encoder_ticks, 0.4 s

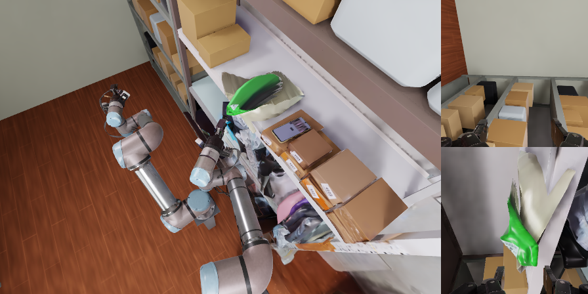R joints 161 -63 83 -194 -122 -84, 270 471 600, 77 63 -8, -9 -1 -100, 51. L joints 185 -39 75 -202 -112 95, -105 1182 349, 31 92 -23, 6 23 97, 78. Camera -21 34 1403, 23 37 -90, 85 -52 0
3878,1334,2988,-165,659,1094,51,4151,1602,2906,-247,770,3133,78

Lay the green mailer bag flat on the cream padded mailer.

3879,1323,3004,-167,666,1092,50,4151,1602,2906,-247,770,3133,79
